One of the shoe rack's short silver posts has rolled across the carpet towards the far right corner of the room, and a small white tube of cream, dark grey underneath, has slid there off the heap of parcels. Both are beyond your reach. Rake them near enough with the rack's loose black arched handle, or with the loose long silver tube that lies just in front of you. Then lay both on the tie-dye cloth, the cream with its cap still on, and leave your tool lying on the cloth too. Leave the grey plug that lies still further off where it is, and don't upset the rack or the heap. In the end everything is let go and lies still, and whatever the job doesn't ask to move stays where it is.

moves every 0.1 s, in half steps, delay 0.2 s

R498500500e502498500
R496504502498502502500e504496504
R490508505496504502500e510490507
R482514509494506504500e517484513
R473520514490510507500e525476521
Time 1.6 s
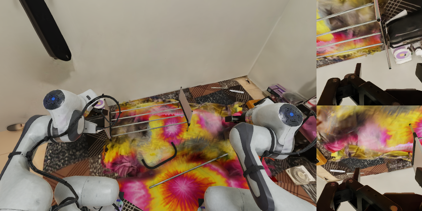C551 R594667362504586551400501506088e570628211 L413670373502588548400499506088e418626222

R465526518488512509500e534468528
R457530522484514509500e540462536
R453532525482516507500e543456544
R447532527482520507500e545452554
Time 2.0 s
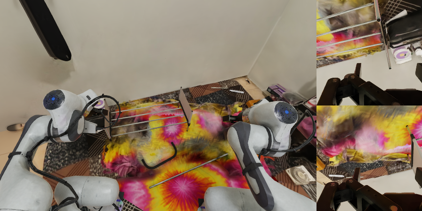C551 R591670363502588548400498509088e573625213 L413670373502588548400499506088e418626222

R444534529480522507500e546448561
R438536530478524505500e544444570
R433540528478524503500e543442578
R429544528476526501500e539442586
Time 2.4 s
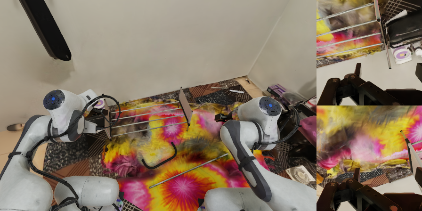C551 R583676365501591540402493517088e578620219 L413670373502588548400499506088e418626222

R425548524476528499500e535442594
R421550523476530495500e530444600
R417554521478532493500e522446607
R413556517479532491500e514448611
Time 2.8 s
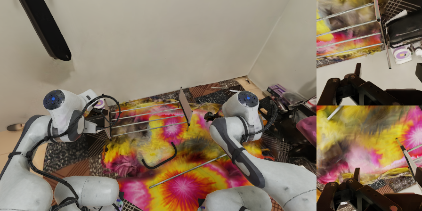C551 R572684368503595530405493530088e584613229 L413670373502588548400499506088e418626222

R409560513481532487500e505452614
R408562509483532485500e495456616
R406564505487534483500e485460617
R406566501491534480500e475466618
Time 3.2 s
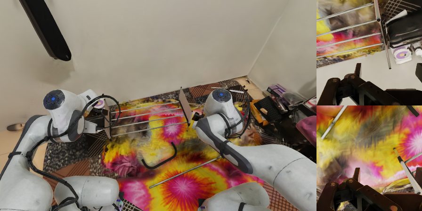C551 R559694369509598519410499544088e587606243 L413670373502588548400499506088e418626222

R406566495493532478500e464472614
R407568489497532476500e454476613
R407568485501530474500e446482607
R409568481505530474500e436488602
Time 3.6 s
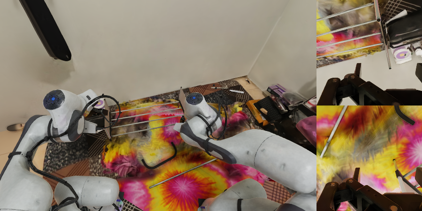C551 R544706367518598512418508557088e585602259 L413670373502588548400499506088e418626222

R413568477508528473500e429494596
R416568475510528473500e423498589
R420568473514526473500e416504581
R422566470518524473500e412510573
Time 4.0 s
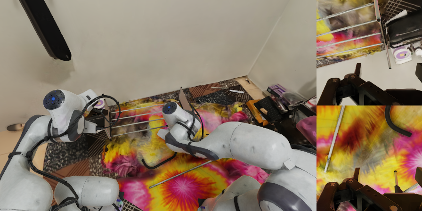C551 R530717362530595510428516568088e577600272 L413670373502588548400499506088e418626222

R426566466521522475500e409514563
R430564464523520477500e411518553
R436562464525518479500e412520545
R444558465527516480500e416522537
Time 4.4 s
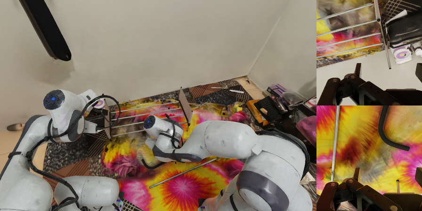C551 R519728356542590512439518577088e565601282 L413670373502588548400499506088e418626222

R448554465527514482500e420524529
R454550465527512484500e421526521
R458546468527510486500e427526512
R464542474527508488500e432526508
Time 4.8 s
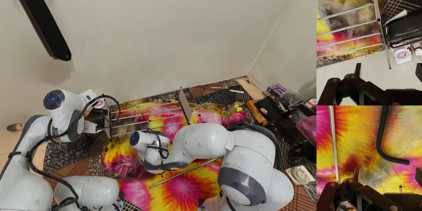C551 R510738348550585518446514583088e554603287 L413670373502588548400499506088e418626222

R471536480525508491500e438524506
R477532483524508493500e446522503
R481524489522506493500e454520501
R486518493520504495500e462516498
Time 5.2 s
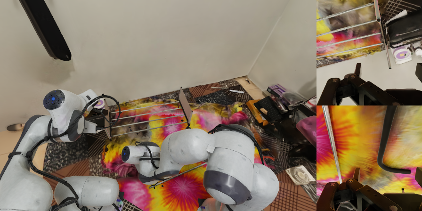C551 R504746341555580525449508586088e544607289 L413670373502588548400499506088e418626222

R488512497516504495500e470514498
R492504502514502497500e480510497
R496498508512502497500e488506497
R499494512510502497500
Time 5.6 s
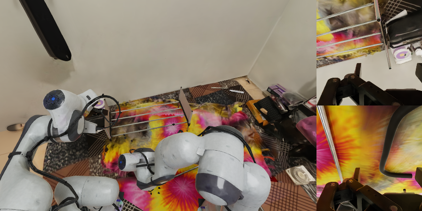C551 R502750338556577529451504587088e539609289 L413670373502588548400499506088e418626222

R501492512508502498500
R501492510508502498500
R501494510508502498500
R500494508508502498500
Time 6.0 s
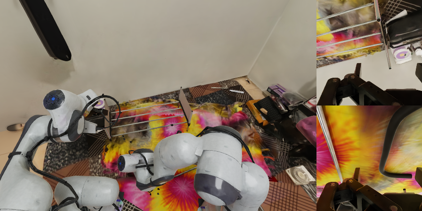C551 R502750338557577529451503587088e538610289 L413670373502588548400499506088e418626222

R500494508508500498500
R500494508508500498500
R500494508508500498500
R500494508508502498500
R500494508508502498500
R500496506506502498500
R498496506
R498496506
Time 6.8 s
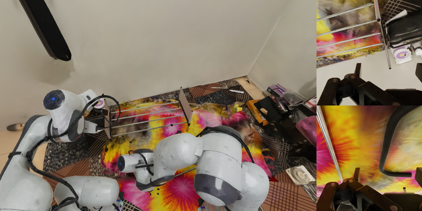C551 R502750339557576530451502587088e538610289 L413670373502588548400499506088e418626222

R498496506
R500498506
R500498506
R500498504
R500498504
R500498504
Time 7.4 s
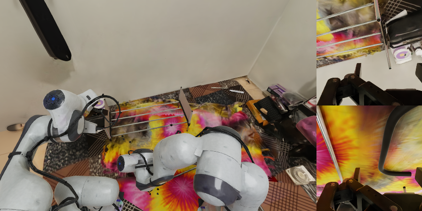C551 R502750339557576531452501588088e538610288 L413670373502588548400499506088e418626222

R500498504
R500498504
hold
hold
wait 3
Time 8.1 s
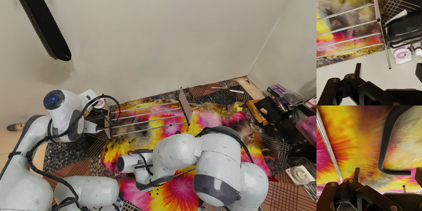C551 R502750339558575531452500588088e538610288 L413670373502588548400499506088e418626222

hold
R496504498500500500460
R492508494500500500460
R479520489500500500460
R469530482500500500474
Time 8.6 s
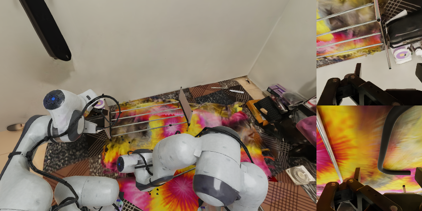C551 R502750339558575532452500588079e537610288 L413670373502588548400499506088e418626222

R459542476500500500489
R454550471
R458550472
R467546476
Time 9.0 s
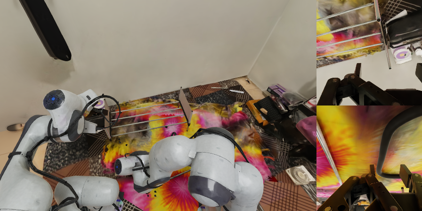C551 R498753338558574533451499587045e533612289 L413670373502588548400499506088e418626222

R477538481494502502500e467522492
R483530485494502504500e475514489
R487520487494504504460
R491512486494504504460
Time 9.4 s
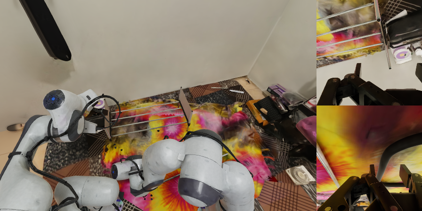C551 R494759336559573534451499587045e527616289 L413670373502588548400499506088e418626222

R493508486492504504460
R495506488492504506474
R495506488492504504486
R495506488492502504487
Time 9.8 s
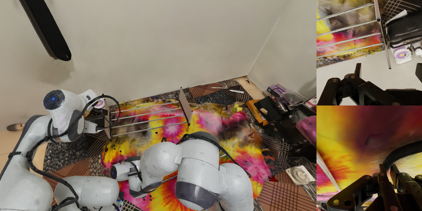C551 R493760336559573535451498587014e525618287 L413670373502588548400499506088e418626222

R495506486492502504487
R497506486492502504490
R497508486492502504490
R497508486492502504490
R497508486492502504490
R497508486492502504490
R497508486492502504490
R497506488492502504490
R497506488492502504490
R497506488494500504490
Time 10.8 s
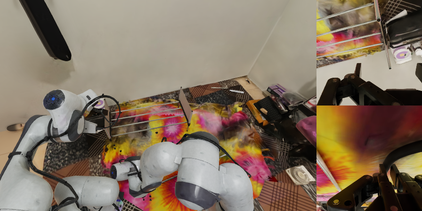C551 R493760336559573534451498587014e525618287 L413670373502588548400499506088e418626222

R497506488494500504490
R497506490494500504490
R497506490494500504490
R496508492494500504514
R494510494494500504513
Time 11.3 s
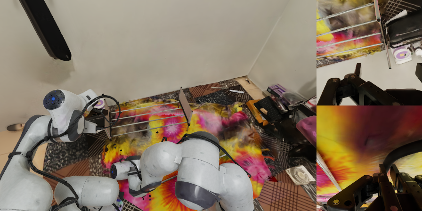C551 R493760336559574533452499588014e525618288 L413670373502588548400499506088e418626222

R494510494494500504513
R498506498
hold
R504502500
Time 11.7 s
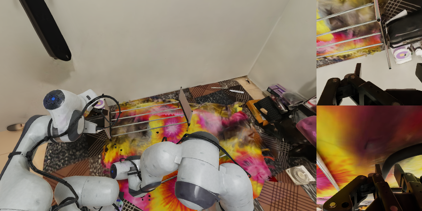C551 R492761335557575532453499588027e525618288 L413670373502588548400499506088e418626222

R504502500
R504502502
R504500502496500498474
R504500502496500498474
R504500502498498498475
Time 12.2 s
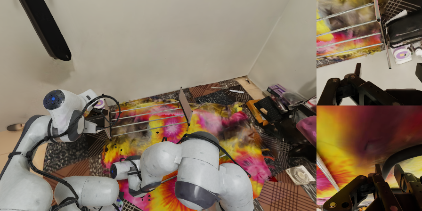C551 R492761335557576532453499588025e525618288 L413670373502588548400499506088e418626222

R504500502498498498486e498500492
R504500502498498498486e498500492
R504500502498498498486
hold
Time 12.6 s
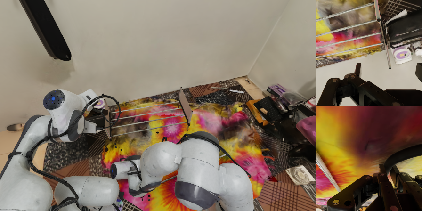C551 R492761335557576532453499588014e525618287 L413670373502588548400499506088e418626222

hold
hold
hold
hold
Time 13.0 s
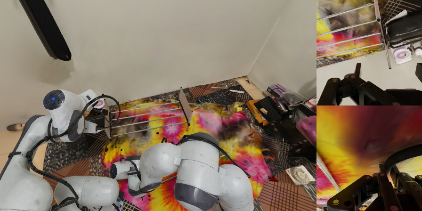C551 R492761335558575532453499588014e525618287 L413670373502588548400499506088e418626222

hold
hold
hold
R506496500
